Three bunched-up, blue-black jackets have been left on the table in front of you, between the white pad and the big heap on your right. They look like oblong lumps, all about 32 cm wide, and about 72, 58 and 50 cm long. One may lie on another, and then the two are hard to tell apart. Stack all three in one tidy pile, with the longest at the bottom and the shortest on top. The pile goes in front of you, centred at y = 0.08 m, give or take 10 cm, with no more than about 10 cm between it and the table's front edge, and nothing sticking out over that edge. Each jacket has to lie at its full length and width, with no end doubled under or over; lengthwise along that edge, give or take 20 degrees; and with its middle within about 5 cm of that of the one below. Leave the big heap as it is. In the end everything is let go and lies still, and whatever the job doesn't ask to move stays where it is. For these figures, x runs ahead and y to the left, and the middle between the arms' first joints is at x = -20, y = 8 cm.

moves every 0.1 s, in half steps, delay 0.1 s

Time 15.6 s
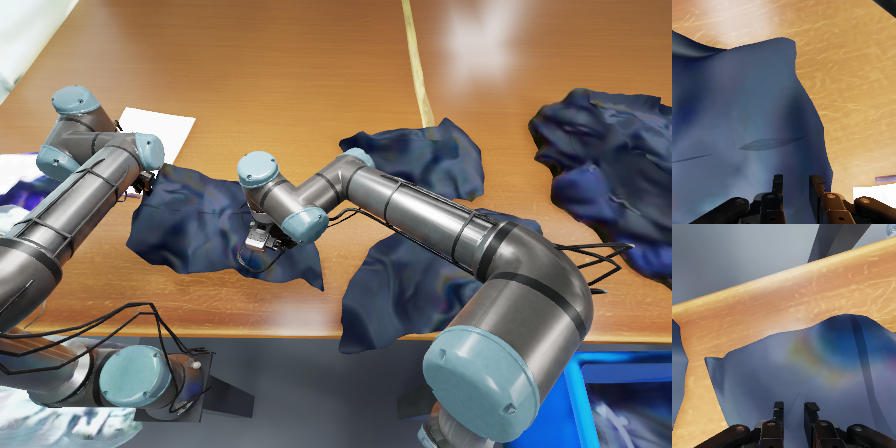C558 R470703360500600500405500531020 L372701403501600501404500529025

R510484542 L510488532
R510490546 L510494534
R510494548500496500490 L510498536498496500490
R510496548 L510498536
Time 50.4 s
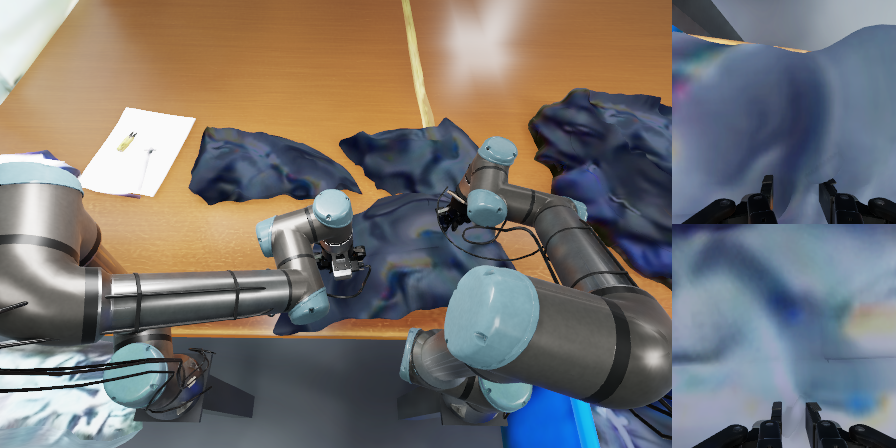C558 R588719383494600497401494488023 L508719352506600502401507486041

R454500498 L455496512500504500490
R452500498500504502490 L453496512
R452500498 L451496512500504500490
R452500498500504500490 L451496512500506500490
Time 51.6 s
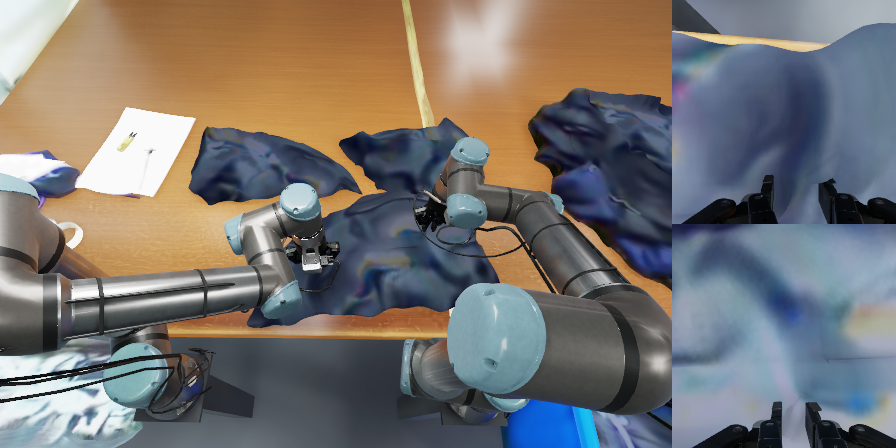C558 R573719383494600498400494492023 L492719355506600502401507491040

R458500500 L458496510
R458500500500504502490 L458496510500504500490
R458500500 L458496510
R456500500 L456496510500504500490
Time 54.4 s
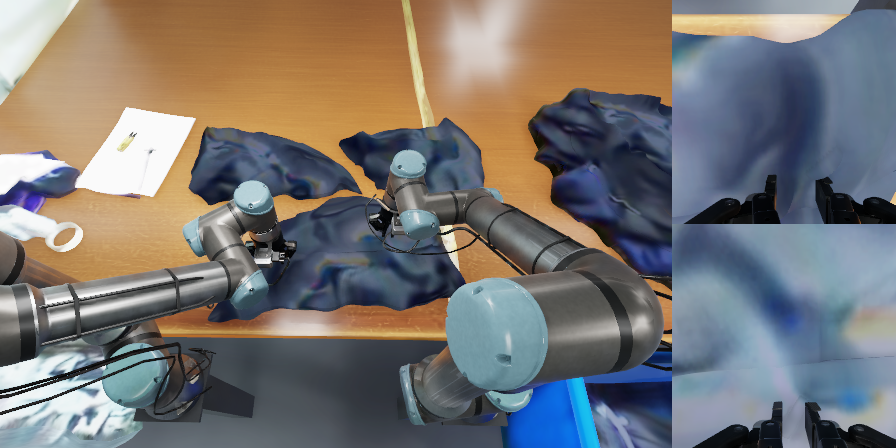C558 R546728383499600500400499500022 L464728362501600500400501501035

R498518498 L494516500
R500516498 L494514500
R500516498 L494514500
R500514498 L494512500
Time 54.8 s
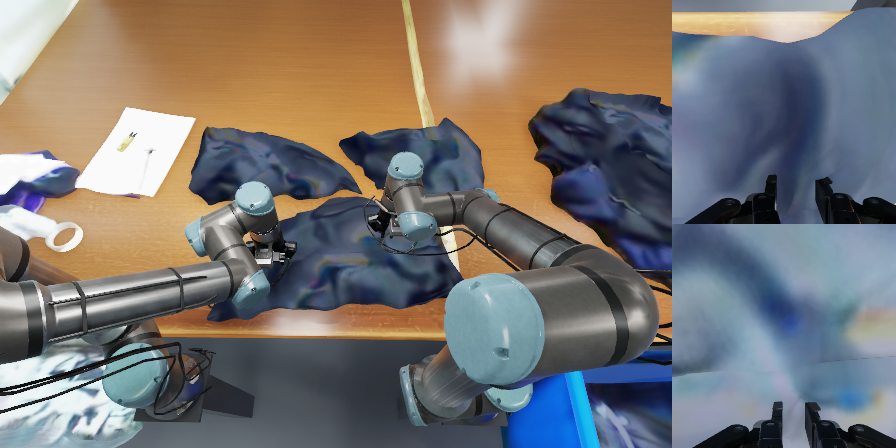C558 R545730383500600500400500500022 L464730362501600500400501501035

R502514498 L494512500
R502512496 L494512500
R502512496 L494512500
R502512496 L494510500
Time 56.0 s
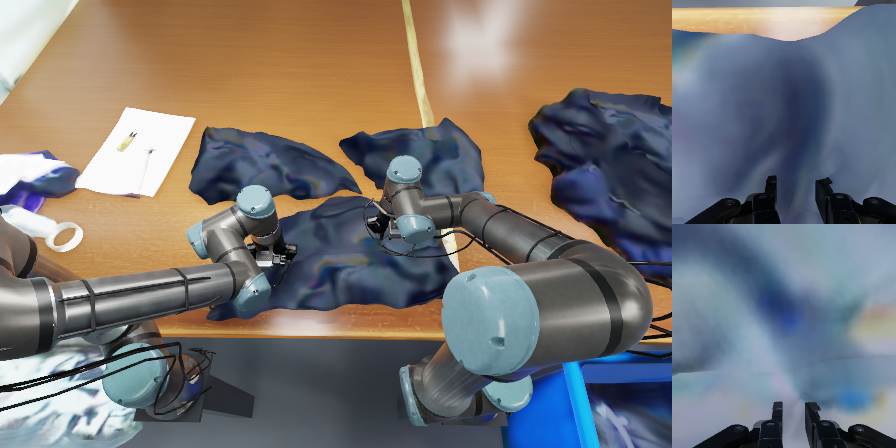C558 R545733384499600501400499500022 L464733362501600500400501501035

R504508494498500498540 L492506500500498502540
R504506494498500498540 L492504500500498502540
R502506494498500500540 L492504500500500502539
R500502498500500500534 L498500500500500500524
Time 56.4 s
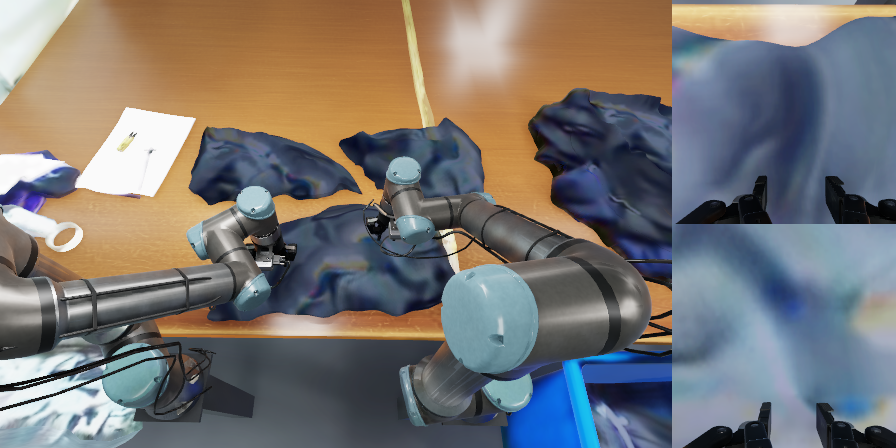C558 R546733383500600500400500500055 L463734362501600500400501500066

R498502498500500500520 L498500500500500500509
R498502500500500500513
R498500500500500500510
hold
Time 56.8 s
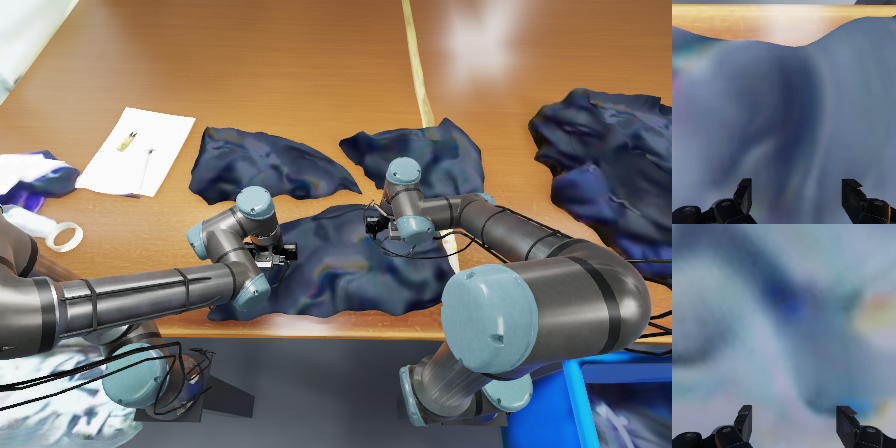C558 R545734383500600500400500500075 L463734362500600500400500500075

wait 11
R502488500 L502488500
R500476500 L502476500
R500464500 L502464500
R500456502 L502456500
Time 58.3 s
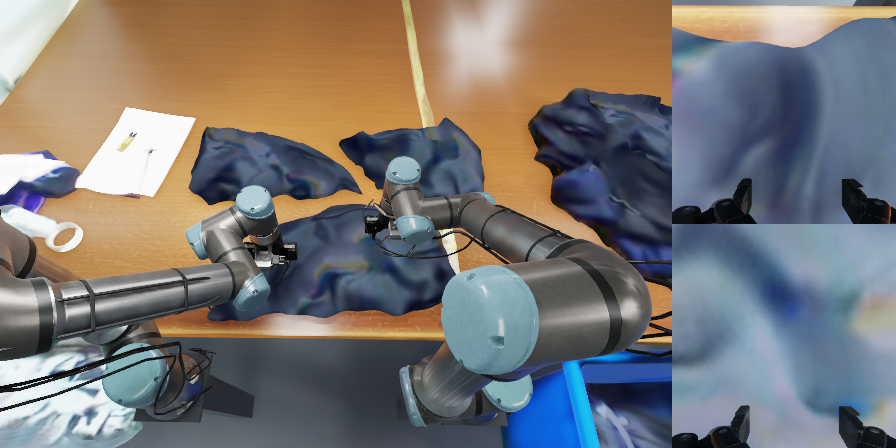C558 R545732383500600500400500500075 L463732362500600500400500500075

R500452502 L502452500
R500450502 L502450500
R502450500 L502448500
R502454500 L502454500
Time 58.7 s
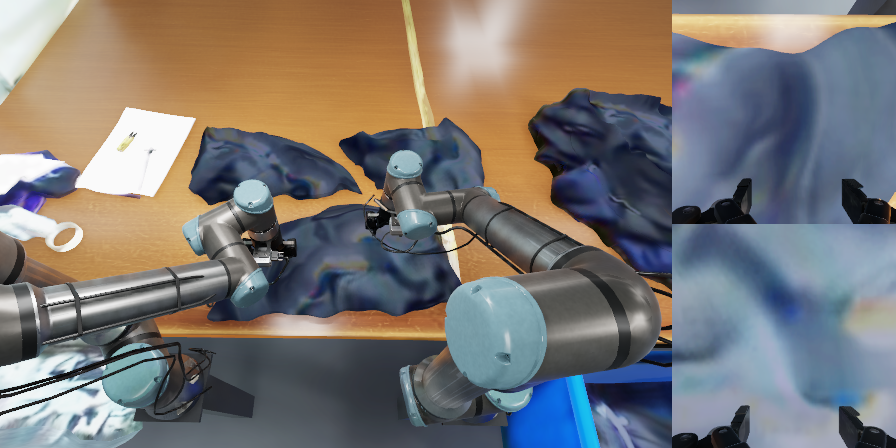C558 R545727383500600500400500500075 L463727362500600500400500500075

R502454500 L502454500
R500454500 L502454500
R500452500 L502452500
R500452500 L502450500
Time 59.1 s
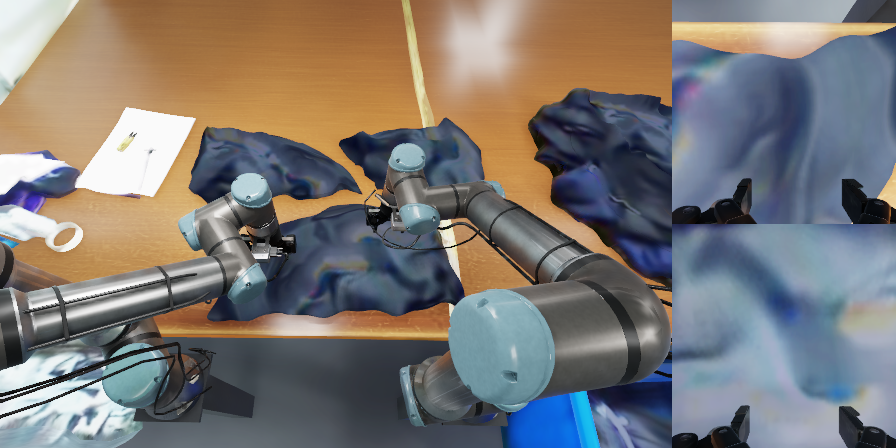C558 R545721383500600500400500500075 L463721362500600500400500500075

R500450500 L502448500
R500450500 L502448500
R500450500 L502448500
R500454500 L502454500
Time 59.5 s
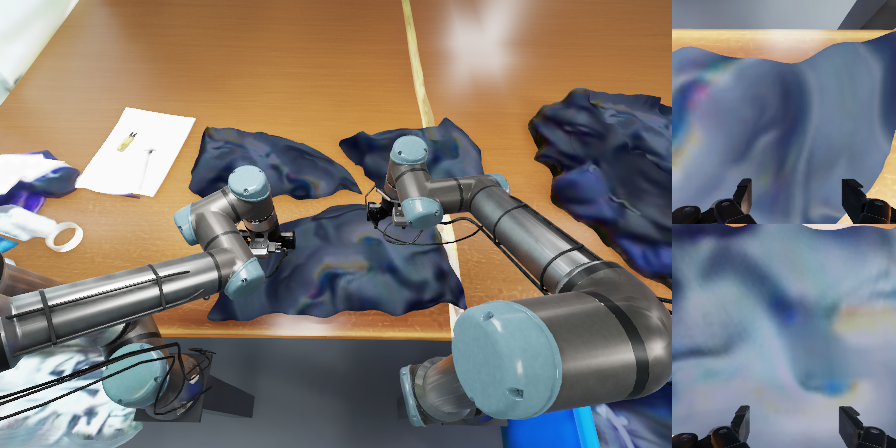C558 R545715383500600500400500500075 L463715362500600500400500500075

R500466500 L502466500
R500478500 L502478500
R500488500 L502486500
R500494500 L502492500
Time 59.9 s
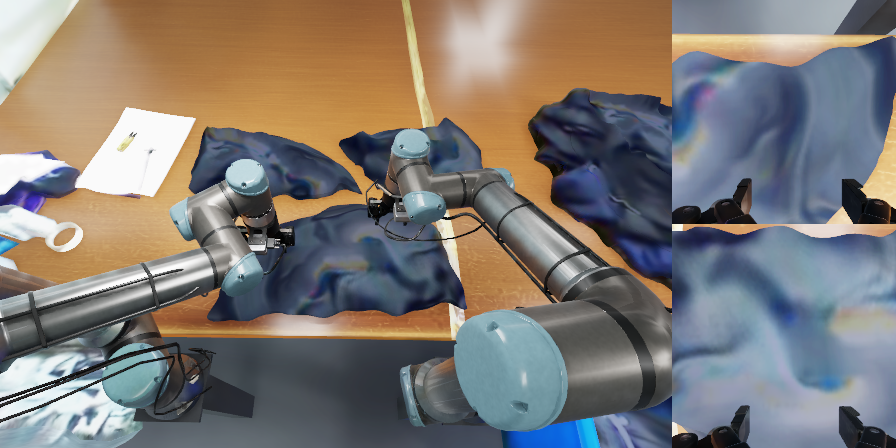C558 R545712383500600500400500500075 L463712362500600500400500500075

L502496500
hold
hold
L501500510
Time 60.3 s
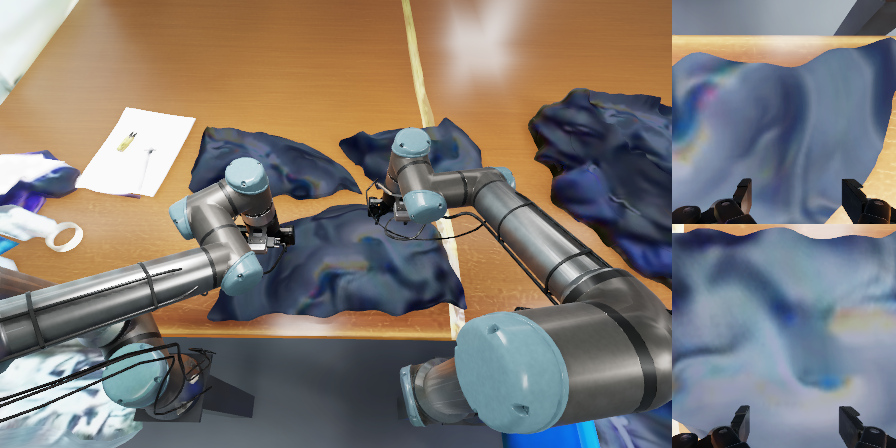C558 R545711383500600500400500500075 L463711362501600500400501500075

L502492538
L500482582
L493472637
L478466693500502502500
L452466749
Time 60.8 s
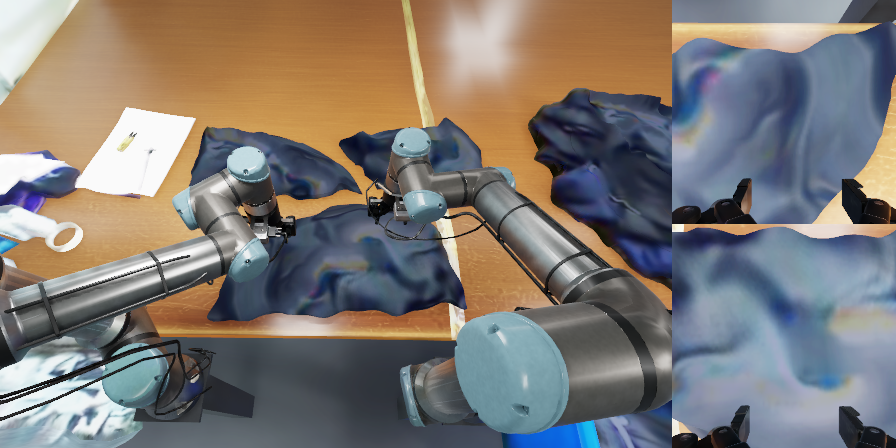C558 R545711383500600500400500500075 L463708373501600500400501500075

L454476709
L422484742
L383496768
L397500717
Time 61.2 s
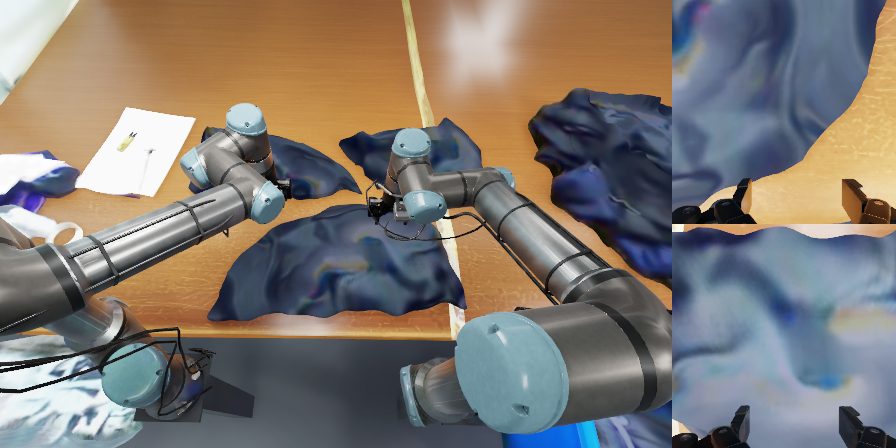C558 R545711383500600500400500500075 L457704401500600500400500501075

L352512748500502500500
L381514680
L332526709
L366522655
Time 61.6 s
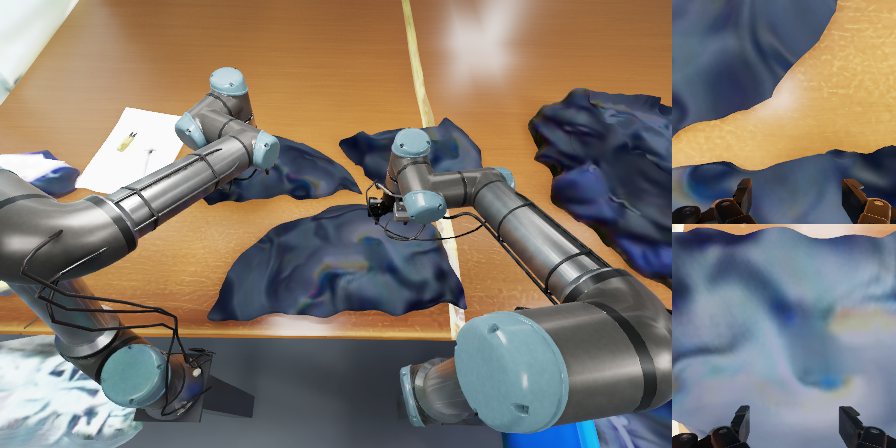C558 R545711383500600500400500500075 L442705428500600500400500502075

L317534679
L273546688
L309542650
L281552647498502500500
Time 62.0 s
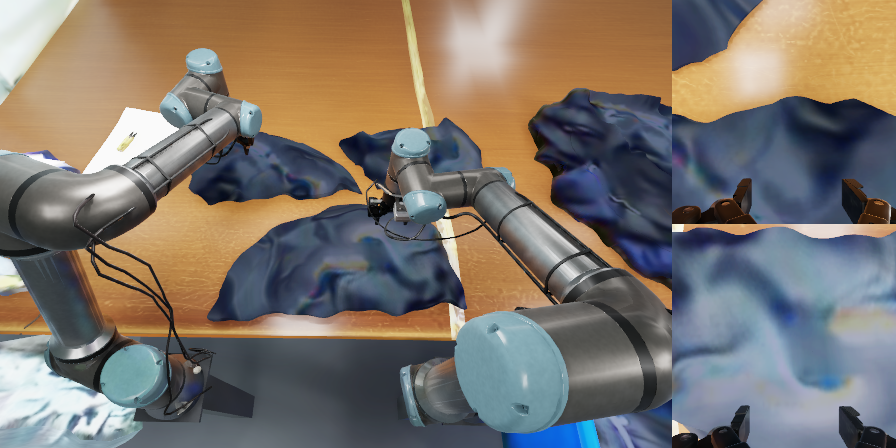C558 R545711383500600500400500500075 L420709449500600500400500502075

L278556629
L325546595
L334544580
L371536557
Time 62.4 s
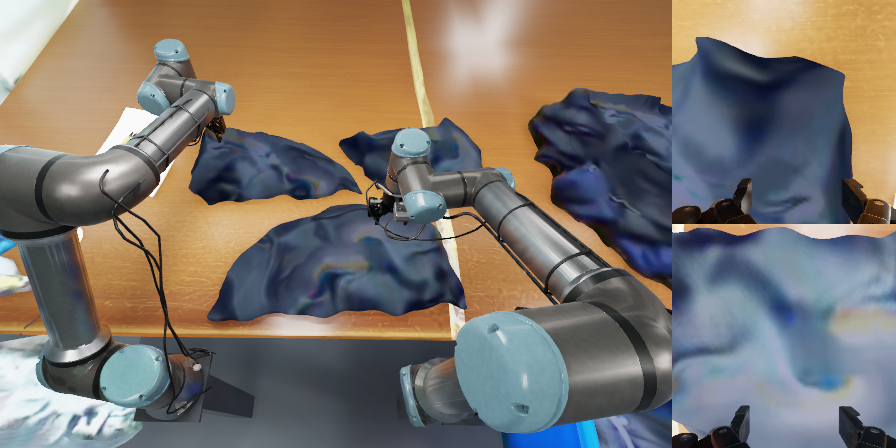C558 R545711383500600500400500500075 L397714464500600500400500503075

L408528537
L441520521
L466514510
L482508505
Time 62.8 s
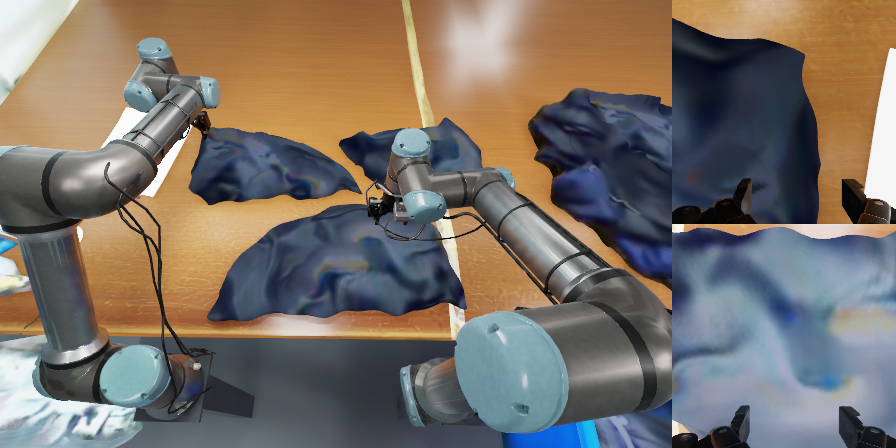C558 R545711383500600500400500500075 L387716468500600500400500503075

L490506502
L494506500
L498504500
hold
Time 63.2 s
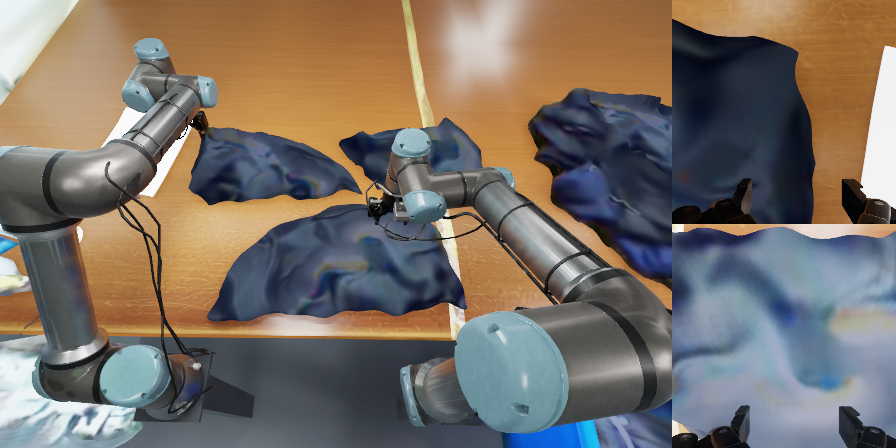C558 R545711383500600500400500500075 L385717468500600500400500503075

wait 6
R496498508
R487492529
R473484561
R455478598
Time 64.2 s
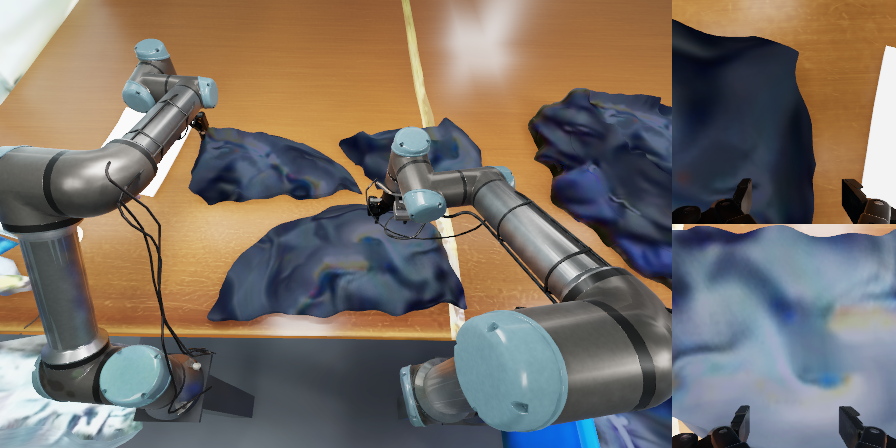C558 R545710385500600500400500500075 L386718468500600499400500503075

R435474635
R414474669500502500500
R393480692
R376492706
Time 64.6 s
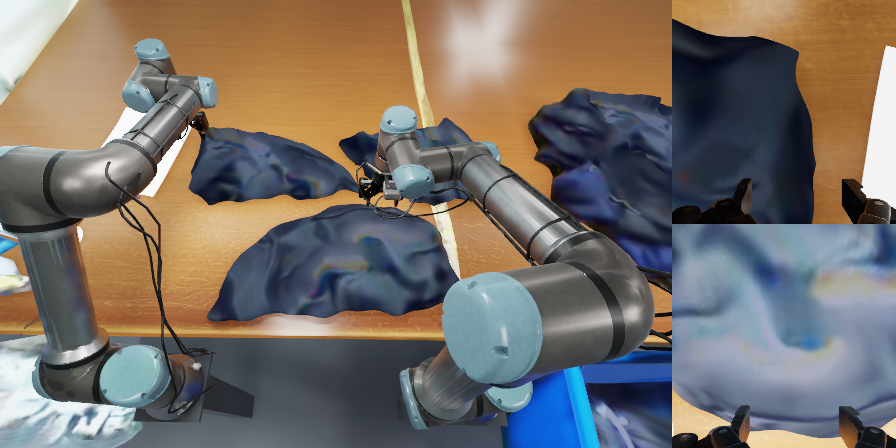C558 R537707402500600500400500501075 L386717468500600500400500503075

R360506709498504500500
R350522706
R345538692
R347550674
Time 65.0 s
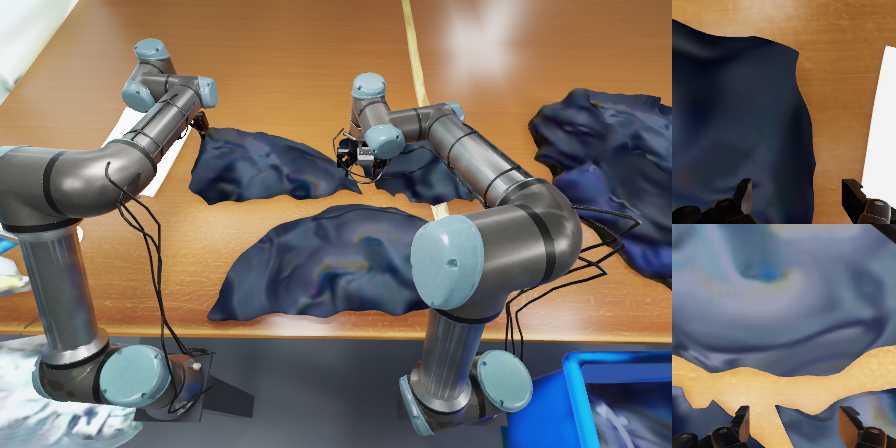C558 R520707427500600500400500502075 L386717468500600500400500503075

R353558650
R368560623
R391556596500502500500
R417546566
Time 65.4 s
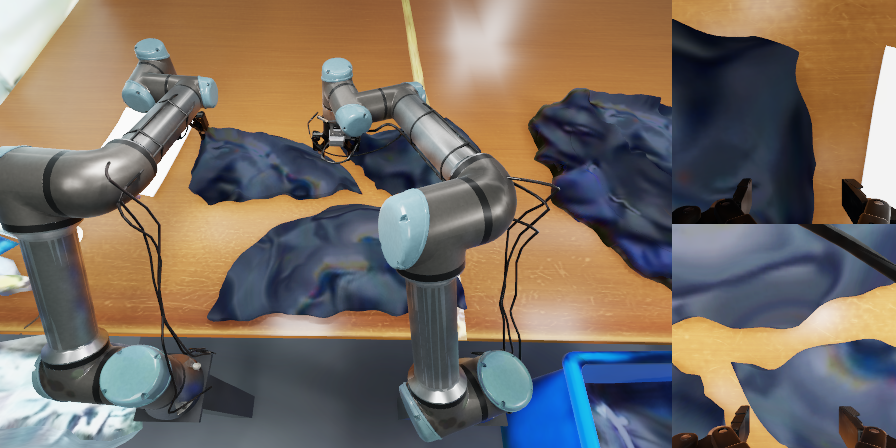C558 R503713445500600500400500502075 L386717468500600500400500503075

R446532541
R469522522
R485514511
R492508504
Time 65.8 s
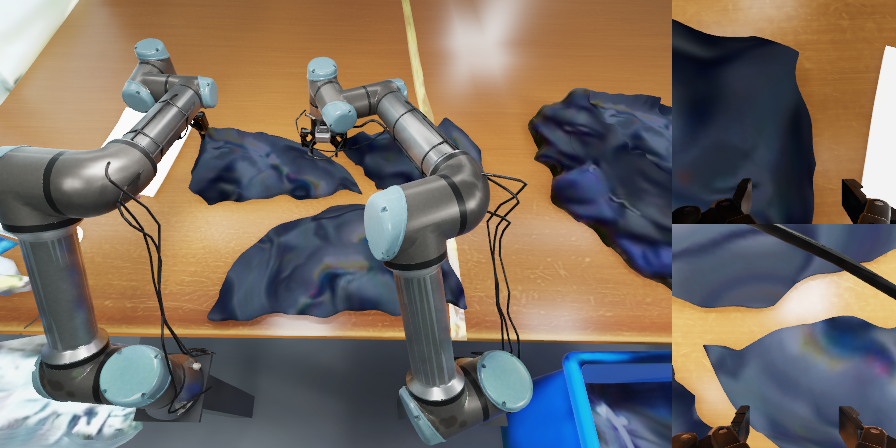C558 R497717450500600500400500503075 L386717468500600500400500503075

R496506500
R498506500
R500504498
hold
